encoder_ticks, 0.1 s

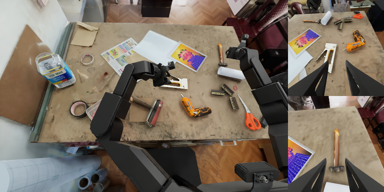R joints -69 26 51 -50 -53 -25 55, 838 -328 105, 70 -12 -71, -18 -98 -1, 47. L joints 74 -39 -64 68 87 -63 -55, 620 128 170, 3 -80 -60, -100 -1 -3, 42. Torso joints 20. Base. Camera 279 305 765, 39 -6 -92, -7 -100 4
1264,2349,2623,1474,1445,1763,2668,47,2890,1605,1316,2826,3043,1330,1427,42,20,0,0,2048

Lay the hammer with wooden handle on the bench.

1264,2362,2623,1432,1448,1747,2690,48,2890,1605,1316,2826,3043,1330,1427,42,20,0,0,2048
